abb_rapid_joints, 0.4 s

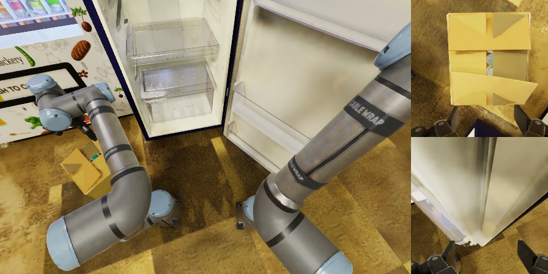R joints -140 -76 -45 -130 112 -45, 151 -451 723, 48 1 -88, -1 -100 -2, 88. L joints 124 -102 97 -85 -90 -109, 256 556 357, 0 0 -100, 61 79 0, 80. Camera -179 -5 1087, 52 4 -85, 5 -100 -1
T_ROB_R: MoveAbsJ [-139.6,-76.3,-44.7,-130.2,111.6,-45.2], vmax, fine, tool0;
T_ROB_R: g_MoveTo 87.6;
T_ROB_L: MoveAbsJ [124.2,-102.1,97.3,-85.1,-90.2,-108.6], vmax, fine, tool0;
T_ROB_L: g_MoveTo 80.4;

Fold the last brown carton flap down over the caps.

T_ROB_L: MoveAbsJ [124.2,-102.1,96.6,-84.5,-90.2,-108.6], vmax, fine, tool0;
T_ROB_L: g_MoveTo 87.6;
